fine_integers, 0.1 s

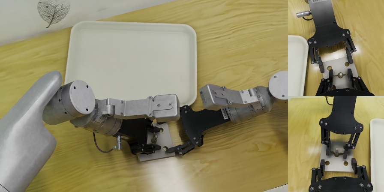R 355 -77 25, 4 93 -38, 100 -3 2, 60. L 355 -40 35, -17 -57 -80, -96 26 2, 32. Camera 120 55 885, 36 -12 -92, -30 -95 0
35469,-7700,2513,-15069,-14851,-10415,6009,35480,-4011,3545,15723,-20452,4944,3218

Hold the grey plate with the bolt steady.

34823,-8113,1136,-15349,-14910,-10028,6020,35502,-3999,3553,15735,-20446,4944,2100
